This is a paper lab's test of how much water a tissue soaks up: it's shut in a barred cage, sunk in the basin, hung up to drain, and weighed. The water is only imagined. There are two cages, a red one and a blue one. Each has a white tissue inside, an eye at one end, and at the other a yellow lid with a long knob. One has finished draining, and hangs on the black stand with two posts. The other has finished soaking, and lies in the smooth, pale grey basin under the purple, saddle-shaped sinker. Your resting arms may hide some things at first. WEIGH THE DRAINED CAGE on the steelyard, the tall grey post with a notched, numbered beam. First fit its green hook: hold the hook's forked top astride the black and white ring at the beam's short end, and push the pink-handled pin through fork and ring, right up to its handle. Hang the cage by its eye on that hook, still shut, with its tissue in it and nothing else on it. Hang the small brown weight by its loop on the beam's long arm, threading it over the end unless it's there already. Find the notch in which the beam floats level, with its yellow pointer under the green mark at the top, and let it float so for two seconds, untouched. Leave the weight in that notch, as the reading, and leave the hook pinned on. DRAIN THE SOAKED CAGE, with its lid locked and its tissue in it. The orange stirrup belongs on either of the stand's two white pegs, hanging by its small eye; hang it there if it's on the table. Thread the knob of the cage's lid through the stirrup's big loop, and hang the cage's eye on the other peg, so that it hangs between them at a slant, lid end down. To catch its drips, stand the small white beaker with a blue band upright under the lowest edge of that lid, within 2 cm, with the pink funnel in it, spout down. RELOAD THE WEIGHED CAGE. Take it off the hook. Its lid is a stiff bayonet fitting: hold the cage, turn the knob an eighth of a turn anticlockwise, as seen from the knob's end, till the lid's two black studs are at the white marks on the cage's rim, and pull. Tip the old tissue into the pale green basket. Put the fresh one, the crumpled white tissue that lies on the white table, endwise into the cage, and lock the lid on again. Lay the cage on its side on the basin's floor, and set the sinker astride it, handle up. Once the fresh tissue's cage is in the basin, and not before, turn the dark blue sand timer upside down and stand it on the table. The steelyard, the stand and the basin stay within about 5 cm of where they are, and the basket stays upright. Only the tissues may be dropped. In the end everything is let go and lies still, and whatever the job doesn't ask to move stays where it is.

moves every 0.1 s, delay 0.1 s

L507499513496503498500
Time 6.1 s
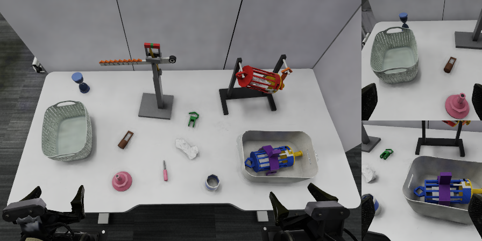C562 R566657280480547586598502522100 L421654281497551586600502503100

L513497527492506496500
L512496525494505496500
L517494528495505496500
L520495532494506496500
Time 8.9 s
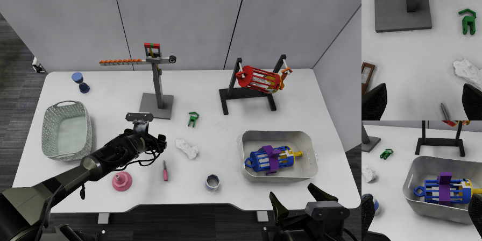C562 R566657280480547586598502522100 L474684329517585549597493478072

L535516524498501502500
L527512518
L526512518499501502491
L529514519498501503491
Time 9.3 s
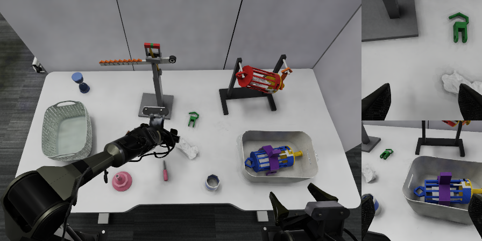C562 R566657280480547586598502522100 L484689336516587547597495477064

L533517522498501503495
L526513516498501503500
L526514516498501502491
L527514517498501502491
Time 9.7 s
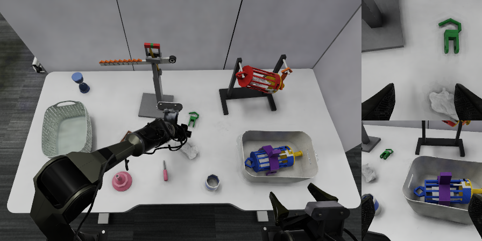C562 R566657280480547586598502522100 L492694342513588546597498476055

L527514516498501502500
L524512513497501502500
L518509509
L515507507498500502494
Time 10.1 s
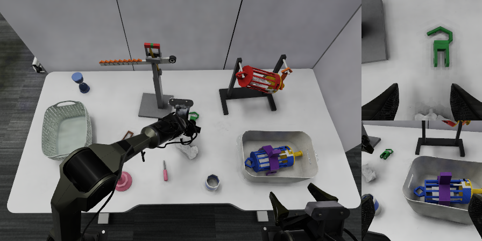C562 R566657280480547586598502522100 L499698347512589544597499475053

L514506506499500501494
L513505505
L511504505499501501500
L510504504
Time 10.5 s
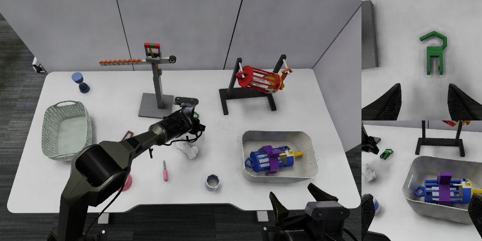C562 R566657280480547586598502522100 L502701349511590543597500475047

L510504504
L510504503
L509503503
L507502501
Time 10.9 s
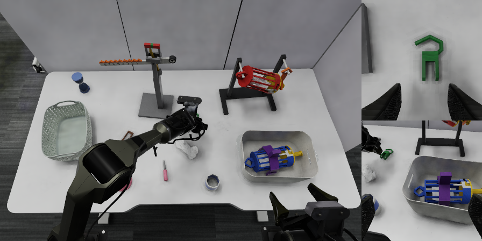C562 R566657280480547586598502522100 L504702350511590543597500475047

L505500500
L504499500
L504499500
L504500500
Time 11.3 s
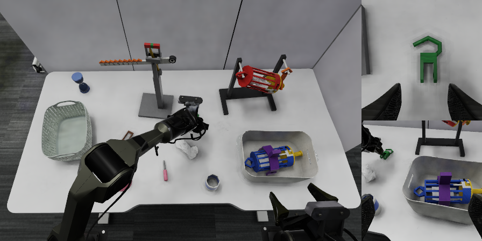C562 R566657280480547586598502522100 L504702350511590543597501475047

L503500499
L503500499
L502500499
hold
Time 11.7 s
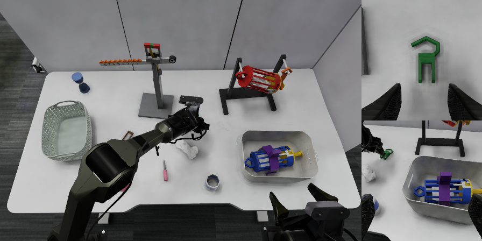C562 R566657280480547586598502522100 L505702350511590542597500475047

hold
hold
L502508503499500500500
L503516506
L502515505
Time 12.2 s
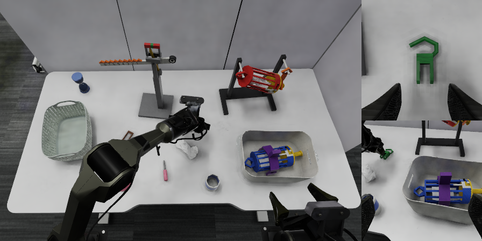C562 R566657280480547586598502522100 L506705351510591541597501474047

L501514506
L502511509
L502510511
L502507509
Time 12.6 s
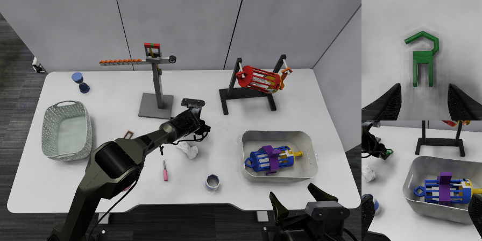C562 R566657280480547586598502522100 L507710351510591540597501474047

L501506508
L501505509
L501505509
L501506509
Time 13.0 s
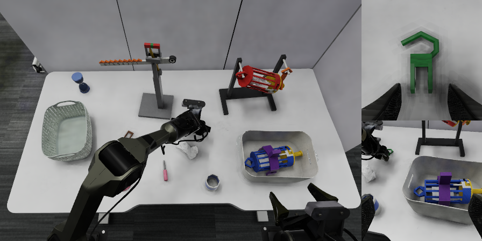C562 R566657280480547586598502522100 L507712352510591540597501474047

L501505508
L500502507
L500500506
L500498506501499498494
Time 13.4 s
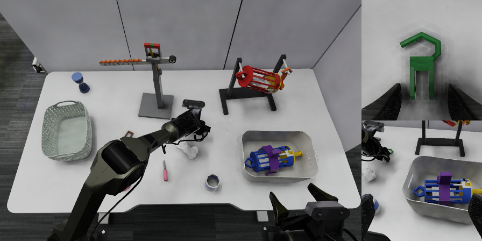C562 R566657280480547586598502522100 L507714353510591540597501475047

L500498506501499498494
L500499506501499498491
L499499505501500499494
L500500503501500499460
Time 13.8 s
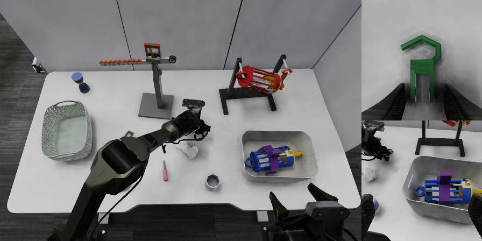C562 R566657280480547586598502522100 L507714354510591540597500475037

L500499502501500499463
L500500501501500500477
L499500500500500500477
L499501500500500500477
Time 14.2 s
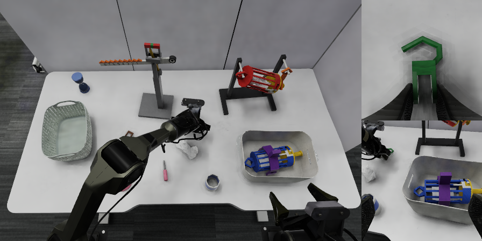C562 R566657280480547586598502522100 L507713355511591541597499475023

hold
hold
hold
hold
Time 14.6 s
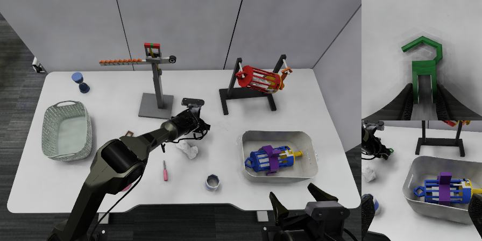C562 R566657280480547586598502522100 L507714355511590541597499475023

hold
R496494502496501506500 L499487500
R492488505492502512500 L499473501
R489482508489504518493 L498471504503508501490
R486479510488505520493 L499470508507515500490
R485479511487505521492 L499478509509520500490
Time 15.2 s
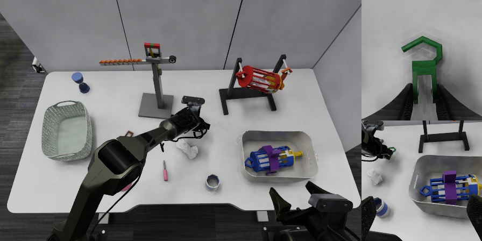C562 R564652283475554581596522515093 L507707356514589543594502465023

R484480513486505521495 L498487509510521500490
R484481515485506520494 L498492508511521501490
R483482516485506520500 L498491508512521501490
R483483517485506519495 L497489508513521501490
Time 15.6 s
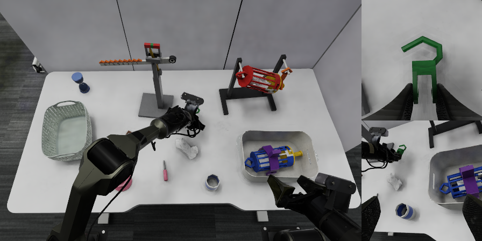C562 R559647287469559574591541505086 L505707358522586547584507447022

R483484519485506519500 L497487508514521502490
R482486520484507518494 L497487507515520502490
R482487522484508518495 L496486506515519502490
R482488524484509517494 L495485505516519503490
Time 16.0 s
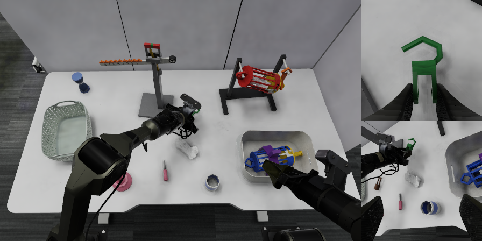C562 R553643292461566564580559489079 L503706359531580552569518430022

R484489527485510515500 L495484505517519503490
R482490528485509515495 L494483505518518503490
R479491528484509516500 L494482505518518504490
R478492529484509516494 L493482503519518505490
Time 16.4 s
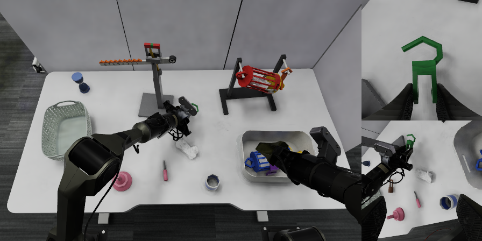C562 R549641301457571556568566468073 L500703360539572557553533422022

R477494529483510515495 L493481502520517505490
R476497529483510514494 L491481502521516505490
R476500528482510514500 L491480502521514505490
R476502528482510514495 L490478501521512505490
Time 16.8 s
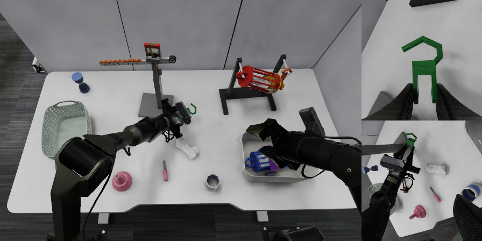C562 R541641312452575546550566445065 L496700360547562563531555423022

R475504529482510513500 L489477500521511506490
R474506528482511512494 L490477498521511506490
R474509527481511512500 L491478496521510507490
R473510527481511511494 L492478494522509507490
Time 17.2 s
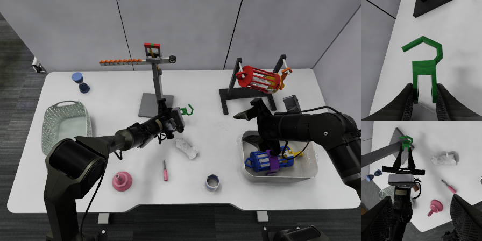C562 R535644320449578536536558427059 L493696359551553568517571431022

R473511527481511511500 L493478494522508507490
R472514526481511510495 L495478493522508507490
R472516525480511510500 L497478491523507508490
R472519524480512509494 L499479489523507508490
